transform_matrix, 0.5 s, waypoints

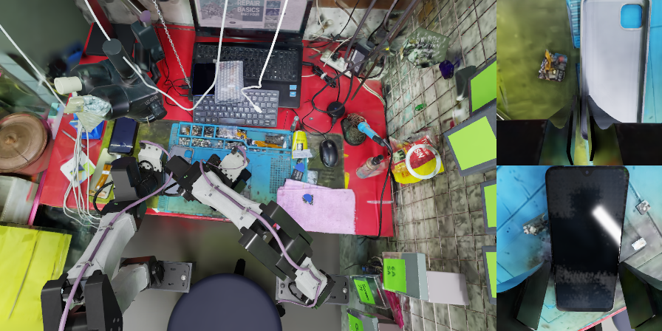R 268 58 17, 38 -32 -87, -64 -77 0, 80. L 287 250 21, 69 -10 -72, -15 -99 0, 11. Camera 79 -26 885, 29 1 -96, 7 -100 1
right matrix: 0.667 -0.639 0.383 0.268 -0.553 -0.769 -0.321 0.058 0.500 0.002 -0.866 0.017; gripper: 0.080
left matrix: 0.709 -0.150 0.689 0.287 -0.109 -0.989 -0.103 0.250 0.697 -0.001 -0.717 0.021; gripper: 0.011

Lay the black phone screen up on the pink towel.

right matrix: 0.663 -0.646 0.379 0.269 -0.554 -0.764 -0.332 0.056 0.503 0.010 -0.864 0.030; gripper: 0.066
left matrix: 0.708 -0.158 0.688 0.289 -0.114 -0.987 -0.109 0.249 0.697 -0.002 -0.717 0.034; gripper: 0.000
